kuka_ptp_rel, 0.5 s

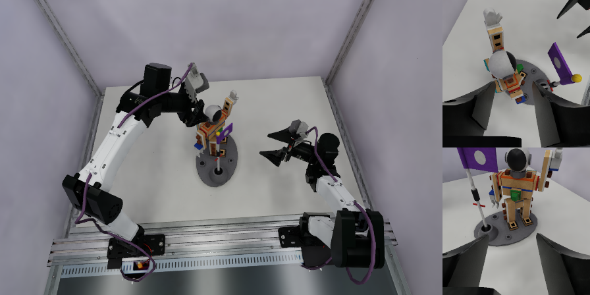R joints -5 60 22 38 -66 -1, 278 -174 204, 49 87 0, 87 -49 0, 76. L joints -27 93 102 -46 33 26, 347 44 313, 35 -79 -50, -92 -38 -4, 57. Camera -179 4 974, 50 -2 -86, -6 -100 -1

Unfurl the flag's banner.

L: PTP_REL {A1 -6.96, A2 1.56, A3 -1.08, A4 5.64, A5 -14.89, A6 -6.23}
L: GRIP(58.2)
